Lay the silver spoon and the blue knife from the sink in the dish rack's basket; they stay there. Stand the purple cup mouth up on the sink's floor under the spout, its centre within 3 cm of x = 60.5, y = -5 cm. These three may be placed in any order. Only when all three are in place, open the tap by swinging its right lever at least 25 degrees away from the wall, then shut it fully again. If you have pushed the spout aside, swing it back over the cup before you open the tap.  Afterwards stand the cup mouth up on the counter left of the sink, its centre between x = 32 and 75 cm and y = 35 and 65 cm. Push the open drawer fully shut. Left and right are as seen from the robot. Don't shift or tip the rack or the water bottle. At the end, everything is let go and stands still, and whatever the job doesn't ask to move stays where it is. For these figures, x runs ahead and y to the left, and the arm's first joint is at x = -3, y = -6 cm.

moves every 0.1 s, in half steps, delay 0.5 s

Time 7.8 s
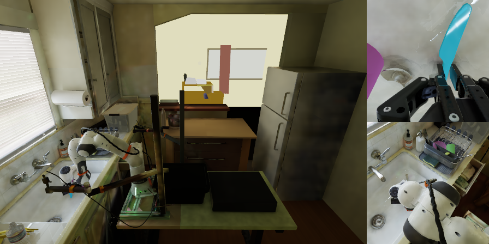C521 R248790575469589534426500433013e336648538

R607322598508470484490
R606324595506468483490
R606326595508468484490
R606326591508468484490
R606328586508468484490
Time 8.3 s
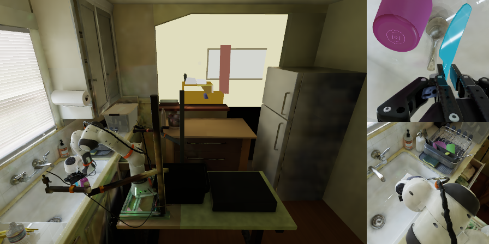C521 R256767588465584540440513421013e346632536

R604332583508468484490
R603338580507468481490
R596352585507464481490
R588364590506462480490
R572390600506458480490
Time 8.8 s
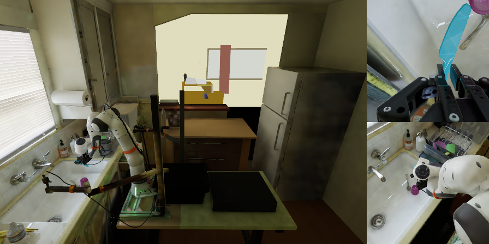C521 R269738611464585540459524412013e368611554

R553430572504468484490
R537442582505466482490
R520466553503474486490
R510470577503470486490
R504480563501478489490
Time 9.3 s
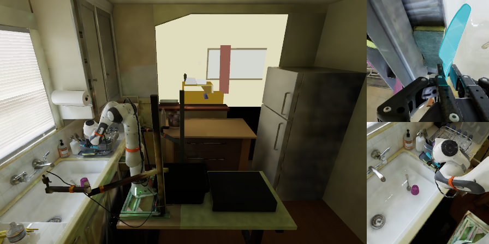C521 R282708633465585539482534408013e393601562

R503480589505474487490
R499488576504478488490
R493498602506480492490
R490506580505486494490
R488516611507486495490
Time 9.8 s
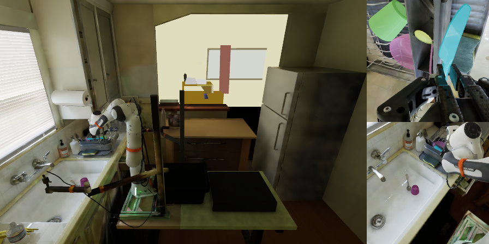C521 R288697649463586535503538408013e399600564

R481538638507490499490
R474554669506492505490
R467570687507496508490
R459580693506496510490
R451582691504496513490
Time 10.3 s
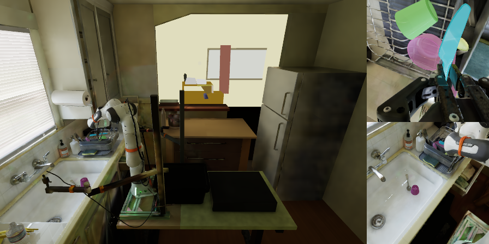C521 R288694665460586532516541410013e388603565

R448576689503496515490
R458574674496506512490
R470572660490516506490
R478570626482526500490
R482570596477532497490
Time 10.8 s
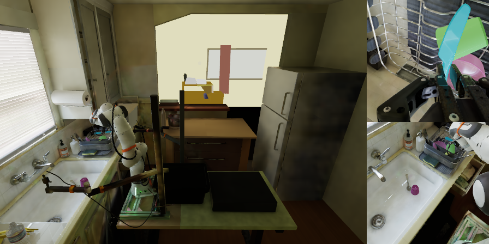C521 R287705695454582535517546413012e369615576

R480560566479530493490
R479548545485524490490
R476530530491516491490
R477514519495508493490
R483500511496504494490
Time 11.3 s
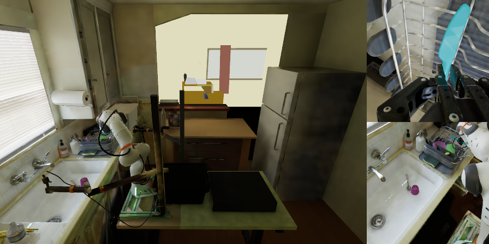C521 R286721723453581534507542410012e359637597

R489490508498504495490
R493484505498504495518
R495484502498504495518
R494484499498504495518
R495486497498502495510
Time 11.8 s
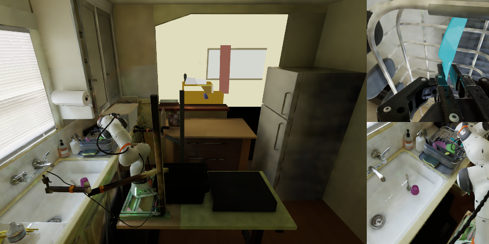C521 R284732730458585532498534406012e357651604

R495488497
R497494496
hold
hold
hold
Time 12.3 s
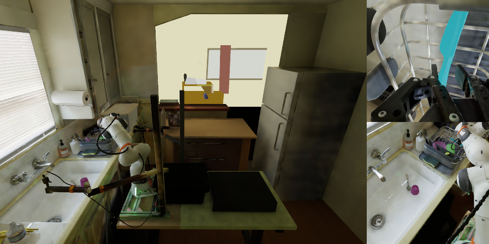C521 R284731732459585532498534406030e357653605

hold
hold
hold
hold
hold
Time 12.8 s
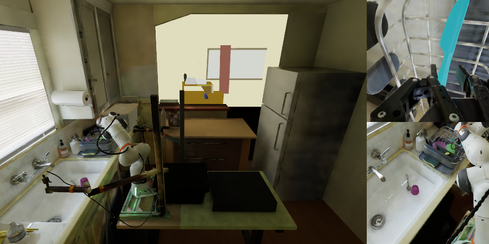C521 R283730731460586532498534406031e356653604

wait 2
R502492496
R505484494
R511460488509498500500
R515438480517494502500
R516410461530488502500
R518392439537484503500
R515392397530484502500
R511400360521484504500
R510420319501490503500
R510436292484494501500
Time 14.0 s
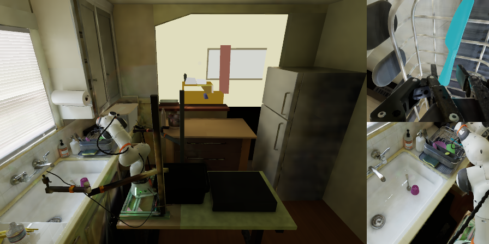C521 R284726732460584536498539408031e356650602

R513446277474498498500
R516450272467502499500
R519464271462504496500
R522476273459506492500
R526496275456508484500
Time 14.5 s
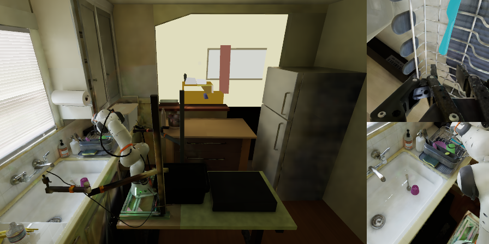C521 R282707718457577547504553416031e358630587

R527510278456510477500
R527528282457510471500
R523540289458512467500
R512560311464514470500
R499576331469516473500
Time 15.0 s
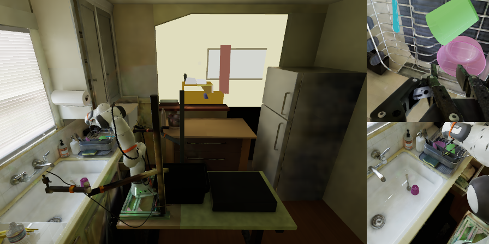C521 R280698681462586534504538407031e369612568

R480604359476520481500
R462626381482522486500
R446648400488526492500
R433662412491528495500
R425670419494528499500
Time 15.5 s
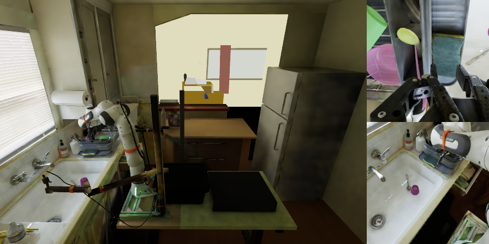C521 R282705643483598512501512401031e378606560

R420672423496528500500
R418668428496528500500
R414666431495528502500
R410660435494536504500
R409654437493542505500
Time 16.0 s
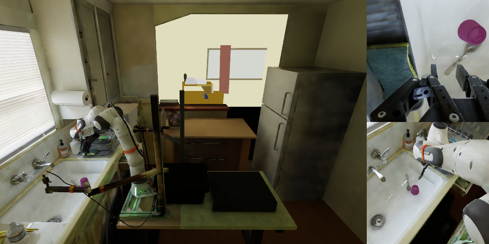C521 R275728620492600502487501401031e367611555

R415634447490550506500
R417616455489554508500
R431582471490550511500
R443556484493542510500
R460530495494528508500
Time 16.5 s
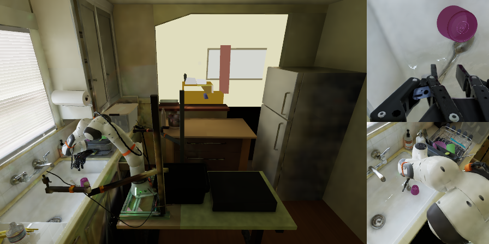C521 R264758603494600499469497405031e349626550

R471512499495516509500
R478504500496510507500
R482502500496506507500
R485502499497504505500
R487504498497504505500
